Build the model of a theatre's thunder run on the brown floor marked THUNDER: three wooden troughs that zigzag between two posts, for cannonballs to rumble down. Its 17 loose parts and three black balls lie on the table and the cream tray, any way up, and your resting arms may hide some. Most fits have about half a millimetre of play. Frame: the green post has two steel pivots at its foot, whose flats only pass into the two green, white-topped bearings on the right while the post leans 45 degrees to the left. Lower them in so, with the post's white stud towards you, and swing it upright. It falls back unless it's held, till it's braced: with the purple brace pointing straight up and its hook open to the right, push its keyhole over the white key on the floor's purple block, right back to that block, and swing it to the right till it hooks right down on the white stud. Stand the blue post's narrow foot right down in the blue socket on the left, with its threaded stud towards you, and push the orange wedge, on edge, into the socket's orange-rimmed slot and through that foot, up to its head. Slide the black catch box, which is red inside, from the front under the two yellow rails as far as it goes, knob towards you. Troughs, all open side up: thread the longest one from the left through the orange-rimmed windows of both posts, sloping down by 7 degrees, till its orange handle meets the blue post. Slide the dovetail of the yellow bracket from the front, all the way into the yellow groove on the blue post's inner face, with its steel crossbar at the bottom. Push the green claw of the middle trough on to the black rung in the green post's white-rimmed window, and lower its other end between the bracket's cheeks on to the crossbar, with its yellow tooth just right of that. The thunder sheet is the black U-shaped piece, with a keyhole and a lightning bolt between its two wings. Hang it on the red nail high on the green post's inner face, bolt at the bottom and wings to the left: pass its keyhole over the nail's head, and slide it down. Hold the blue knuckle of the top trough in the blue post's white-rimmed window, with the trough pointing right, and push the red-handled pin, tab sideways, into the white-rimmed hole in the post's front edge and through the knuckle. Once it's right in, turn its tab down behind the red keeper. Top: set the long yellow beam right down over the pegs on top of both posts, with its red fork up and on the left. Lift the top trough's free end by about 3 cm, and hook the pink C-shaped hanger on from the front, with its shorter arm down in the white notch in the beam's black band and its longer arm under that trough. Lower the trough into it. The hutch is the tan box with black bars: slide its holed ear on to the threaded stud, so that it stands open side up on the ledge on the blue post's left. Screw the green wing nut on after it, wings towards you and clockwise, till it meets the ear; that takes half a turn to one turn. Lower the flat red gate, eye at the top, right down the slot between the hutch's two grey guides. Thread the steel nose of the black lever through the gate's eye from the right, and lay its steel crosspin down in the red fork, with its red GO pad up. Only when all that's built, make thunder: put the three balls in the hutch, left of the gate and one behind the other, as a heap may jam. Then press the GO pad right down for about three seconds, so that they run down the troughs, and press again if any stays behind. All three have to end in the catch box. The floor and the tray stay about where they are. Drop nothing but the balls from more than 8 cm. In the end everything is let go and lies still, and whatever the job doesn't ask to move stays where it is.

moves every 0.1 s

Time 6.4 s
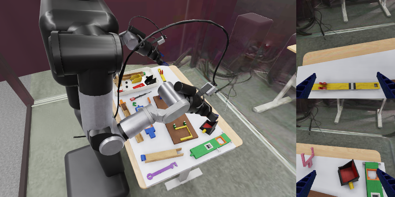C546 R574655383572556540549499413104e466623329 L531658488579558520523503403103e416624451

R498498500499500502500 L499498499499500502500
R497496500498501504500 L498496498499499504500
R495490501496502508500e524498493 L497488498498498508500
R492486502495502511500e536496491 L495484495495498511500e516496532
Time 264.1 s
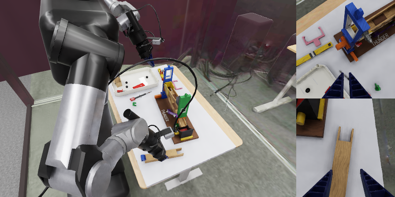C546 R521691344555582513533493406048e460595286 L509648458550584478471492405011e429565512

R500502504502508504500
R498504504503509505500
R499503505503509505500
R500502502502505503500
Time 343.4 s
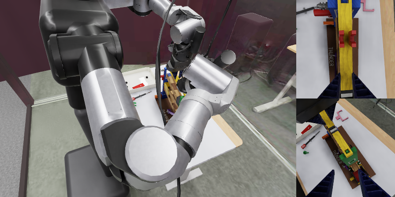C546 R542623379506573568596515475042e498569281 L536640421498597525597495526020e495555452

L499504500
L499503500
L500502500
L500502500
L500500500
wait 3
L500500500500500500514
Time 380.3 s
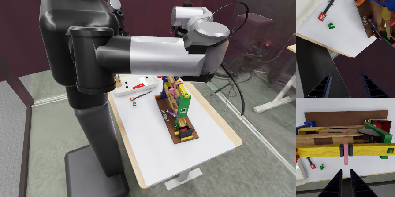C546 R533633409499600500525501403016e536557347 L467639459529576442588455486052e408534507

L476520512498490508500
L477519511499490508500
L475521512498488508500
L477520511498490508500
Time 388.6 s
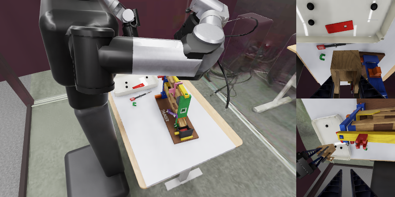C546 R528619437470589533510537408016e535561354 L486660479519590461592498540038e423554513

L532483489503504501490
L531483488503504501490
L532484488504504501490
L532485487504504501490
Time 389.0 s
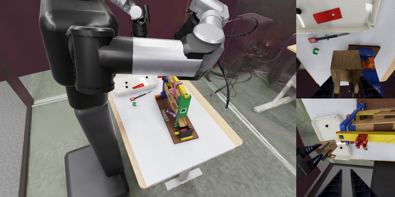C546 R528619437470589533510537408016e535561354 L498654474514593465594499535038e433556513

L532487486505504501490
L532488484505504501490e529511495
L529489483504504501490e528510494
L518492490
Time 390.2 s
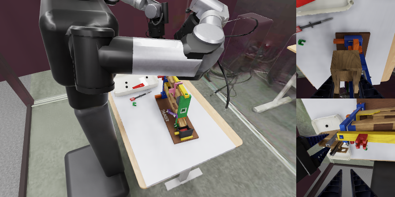C546 R528619437470589533510537408016e535561354 L517649462509596474596499527038e453561507

L503499497
L505498495
L505499496
L504499497501501500490
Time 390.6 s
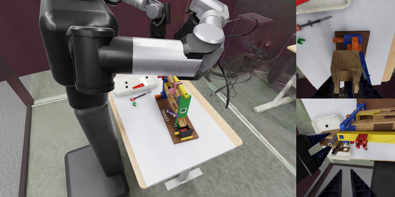C546 R528619437470589533510537408016e535561354 L518648460508596474596499527038e455561506

L502500499
hold
hold
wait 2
L501500499500500500505
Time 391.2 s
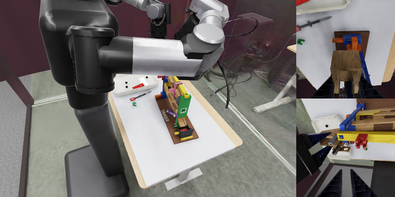C546 R528619437470589533510537408016e535561354 L519648460508596475597499526038e456562506

L502501499
L503503498
L504504498
L504503498
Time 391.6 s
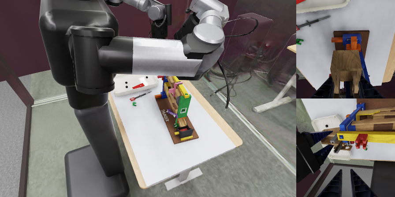C546 R528619437470589533510537408016e535561354 L520650459507596475597499526038e457562505

L503501499
L502500500
hold
hold
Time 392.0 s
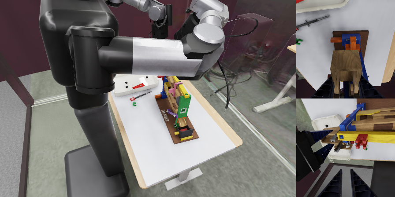C546 R528619437470589533510537408016e535561354 L520650459507596475597499526038e458563505

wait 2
L502500499
L503500500
L504500501
L505500501
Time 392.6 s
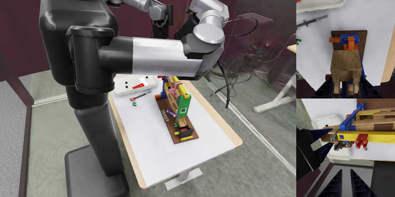C546 R528619437470589533510537408016e535561354 L522650459508596475597499526038e459563504

L505499501
L505499501
L506499501
L506499501
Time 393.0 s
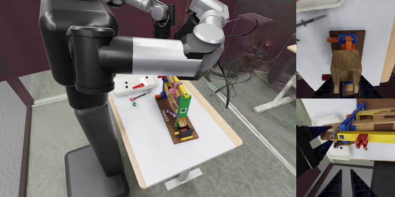C546 R528619437470589533510537408016e535561354 L524650459508596475597499526038e460563503

L506499501
L505499501
L504499500
L504500500
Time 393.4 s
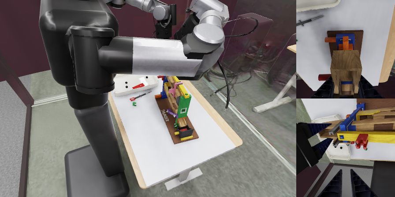C546 R528619437470589533510537408016e535561354 L526650460507597475597499526038e461564503

L503500500
L500500500
hold
hold
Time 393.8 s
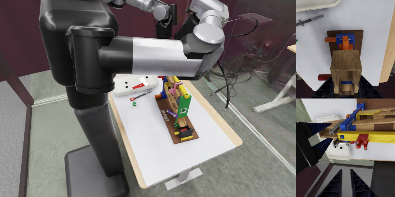C546 R528619437470589533510537408016e535561354 L526650460507597475597499526038e462564502

hold
hold
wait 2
L500500500500500500514
L500500500500500500508
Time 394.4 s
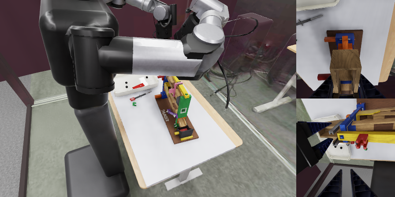C546 R528619437470589533510537408016e535561354 L526650460508596475597499526044e461564503

hold
hold
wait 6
L500497501
L500494502
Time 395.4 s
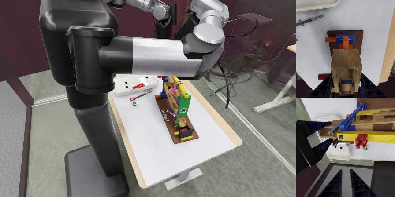C546 R528619437470589533510537408016e535561354 L526649460507596475597500526046e461563503

L499486503
L499479504
L492478501500498500500
L485480496501497501500
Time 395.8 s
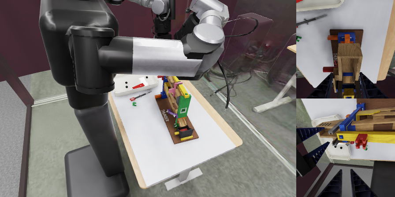C546 R528619437470589533510537408016e535561354 L523642461507597475596500529046e459560504

L489488495
L498495498
hold
hold
L487500494501495501490
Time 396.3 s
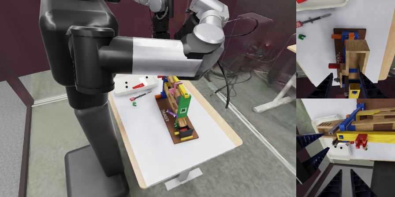C546 R528619437470589533510537408016e535561354 L520640460507597476595501531045e457558506

L473502488501491502490
L473504487501494503493
L473509487501492503500
L472513486502488503500
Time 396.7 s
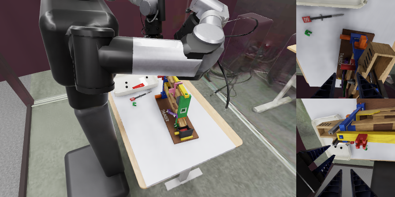C546 R528619437470589533510537408016e535561354 L510643456507598479590503544036e452556508

L470514486501490504500
L472515486501490504500
L472518487502488504500
L475516487502491503500
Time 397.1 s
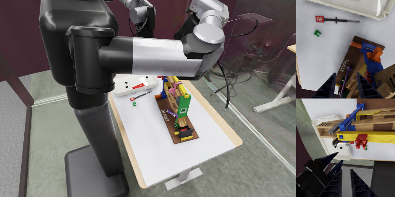C546 R528619437470589533510537408016e535561354 L500649451505598483580506559036e450558509

L475517486501490503500
L474520484501488503500
L476518486501491503500
L477519487502490503500
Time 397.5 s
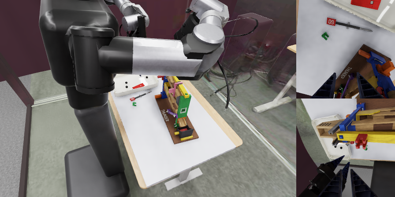C546 R528619437470589533510537408016e535561354 L491656447505599487569506572036e450563508

L475522486502487504500
L477519486501491504500
L479519488502490503500
L478523487502487502500
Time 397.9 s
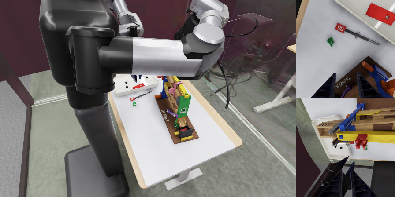C546 R528619437470589533510537408016e535561354 L484664443504600491554505584036e452571506

L479520487501491503500
L481521488501490503500
L483526487503486502500e493540487
L483522488502490503500e489538488
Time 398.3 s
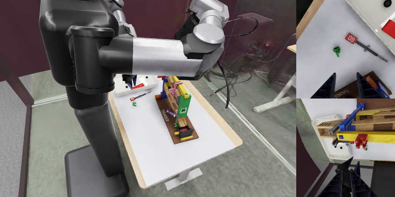C546 R528619437470589533510537408016e535561354 L476673438502600495540504592036e451584502

L488523487501490502500
L493527489502487501500
L490526488502489503500
L496521492502493502500e483532482
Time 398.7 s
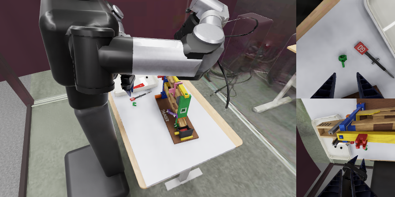C546 R528619437470589533510537408016e535561354 L474682434501600498526501597036e449595496

L501518494501495501500e479530483
L501516494500494501500
L503512496501495500500
L502510496501496500500e488516488
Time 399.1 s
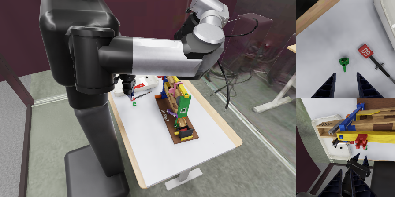C546 R528619437470589533510537408016e535561354 L475688432501600500519500598036e444603491

L500507497e483517488
L500506497
L503506497500498501500
L505506497e491512488
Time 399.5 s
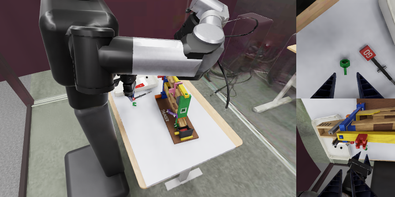C546 R528619437470589533510537408016e535561354 L476691431500600500517500599036e440608487

L505506497e487513487
L501504498
L501502499
hold
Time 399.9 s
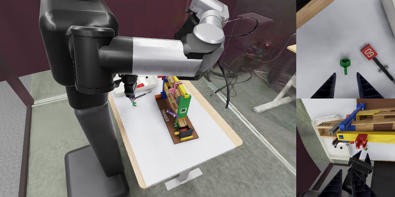C546 R528619437470589533510537408016e535561354 L477692431500600500516500599036e437610484

hold
hold
hold
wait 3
L500508499500498500500
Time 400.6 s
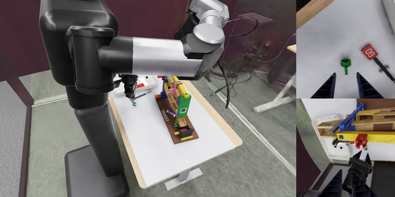C546 R528619437470589533510537408016e535561354 L477692431500600500516500599036e437611484

L500514499
L498515499500498500500
L498512500e486509490
L497510500e486509490
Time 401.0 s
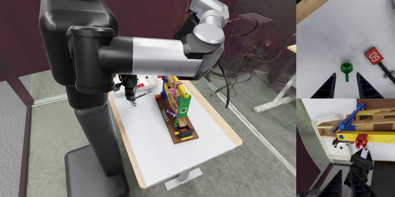C546 R528619437470589533510537408016e535561354 L477698430501600500514500599036e434613481

L497509500
L500508500
L500507500
L499507500
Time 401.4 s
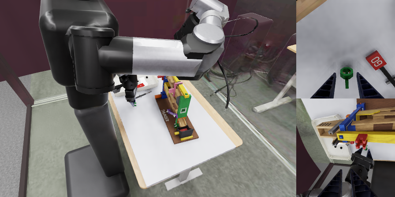C546 R528619437470589533510537408016e535561354 L477701431500600500513500599036e433614480

L498506500e493504495
L498504500e494503495
L499502500
L500500501
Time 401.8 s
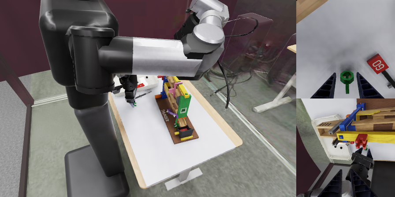C546 R528619437470589533510537408016e535561354 L476702430500600500514500599036e431615478

hold
hold
L500499500500500500463
L500499500500500500463
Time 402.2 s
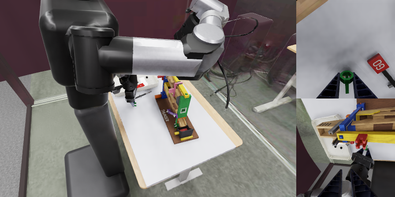C546 R528619437470589533510537408016e535561354 L477702430500600500514500599022e431615478

L500500501500500500477
L500500501500500500480
L500500501500500500480
L500500501500500500480
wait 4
R501499496501500500527 L500497500
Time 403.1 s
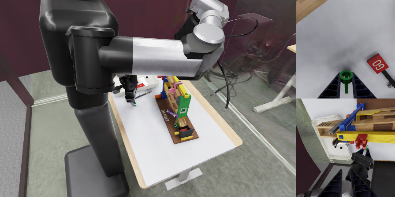C546 R528619436470589533510537408021e535561352 L477702430500600500514500599021e431615479

R503497492503499499527 L500493500
R505493483507498498517 L501486500
R505490477510497498500 L502480500
R503488471513496497500 L508473498498502498490
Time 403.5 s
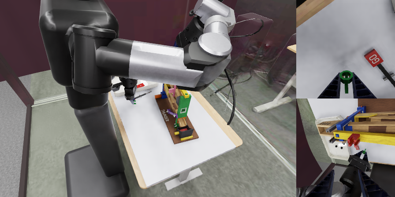C546 R531616429471586542514547413043e536562340 L477696430500600499514501599021e432614480

R499486470515495497500 L512468497496505497490
R492488474514495497500 L518467497494507496490
R487490480512496496500 L522469496493508496490e506491511
R486491485510497497500 L521473497494507496490e505493509
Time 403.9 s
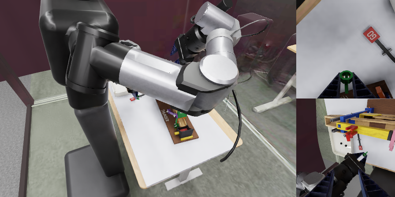C546 R528611420473578556521561424043e532564321 L483683428504599490524509597021e434610485

R486492489508498498500 L521473498493507495490
R485493492508498497500 L521471498493508495490
R484493493508498497500e490506479 L523471498493507494490
R488495495505498498500e492506486 L522470497493508494490
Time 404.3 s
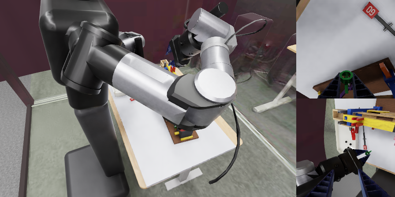C546 R522608416474573563525568431043e529565311 L491672427508597479536517592021e437606490

R491497497503499499500 L521469498493508494490
R494497498503499499500 L521470498493507493490
R496499498 L520470498493507493490
L519468498493508493490
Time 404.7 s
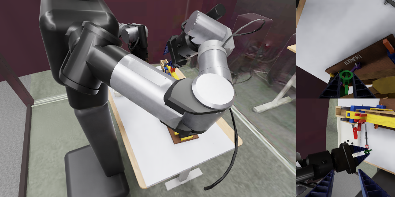C546 R520608416474571565526570434043e527565309 L498660426513594467548523585021e439601495

L519469498494508493490
L518469499494507493490
L518468498493507493490
L517471499494506493490
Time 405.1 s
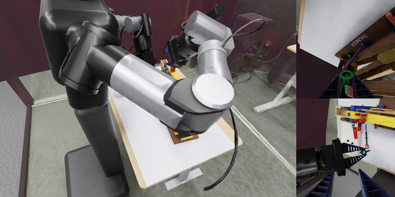C546 R520608416474571565527570434043e527565309 L505647424517588456560526576021e440596498

L516470499494506492490
L516468498493507491490
L515471499494506492490
L514471499494506492490
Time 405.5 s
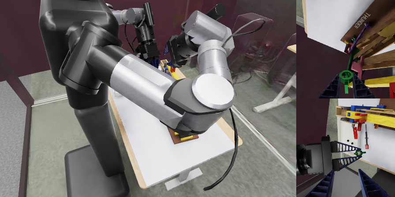C546 R520608416474571565527570434043e527565309 L510635423522581446570525567021e441593500

L514470498494506492490
L514472498495505493490
L508484499497503496490
L506487499497502496490
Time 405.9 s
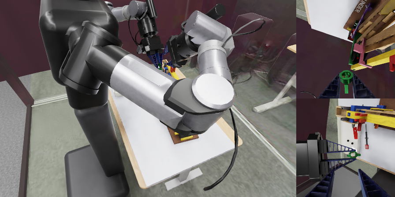C546 R520608416474571565527570434043e527565309 L514625422525575439577523560021e442591501

L506486498497503495490
L506487499497503496490
L505489498498502497490
L505490498498501497490
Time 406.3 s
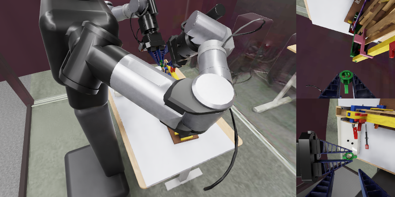C546 R520608416474571565527570434043e527565309 L516620422526572436580521556021e442591501

L503491497498502498490
L502495498
L503496499499500499490
L502495499499501498490
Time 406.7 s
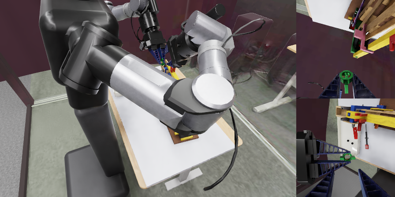C546 R520608416474571565527570434043e527565309 L516618421527570434581520555021e443591501

L502493498498501498490
L502494498498501498490
L502497498
hold
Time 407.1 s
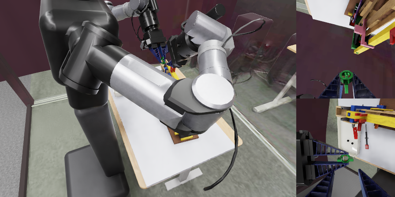C546 R520608416474571565527570434043e527565309 L517616421528569433583519553021e443591501

hold
hold
R498505506
R496509510499500499500
R495510511
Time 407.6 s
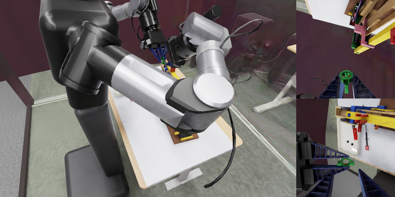C546 R519610418475572565527570433043e528567311 L517616420528568433583519553021e443591501

R496508509
R497508507
R498506505
R499505504
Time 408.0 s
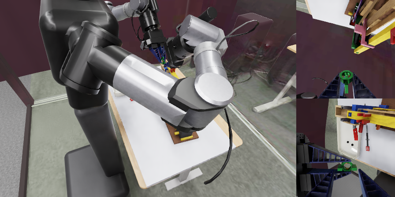C546 R518612421474572565528569434043e529568313 L517616420528568433582519553021e443591501

R499505505
R499506505
R499506505
R500504503
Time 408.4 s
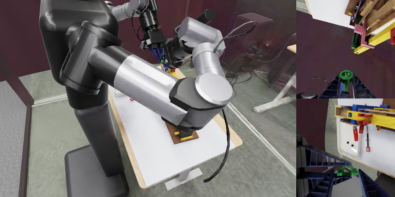C546 R517614422474572565528569434043e529569314 L517616420528568433582519553021e443591501

hold
hold
hold
R500500500500500499460
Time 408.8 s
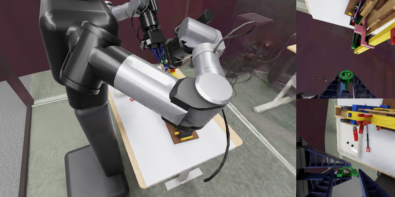C546 R517615422475572564527569433037e529569315 L517616420528568433582519553021e443591501

R500500500500500499460
R499499500500500500469
R499499500500500500469
R499499500500500500469
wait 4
L500500500500500500514
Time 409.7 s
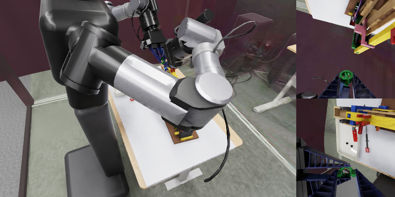C546 R517615422475573564528569433031e529569315 L517616420528568433582519553021e443591501

L500500501500500500509
L500500501500500500507
hold
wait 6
L498496504
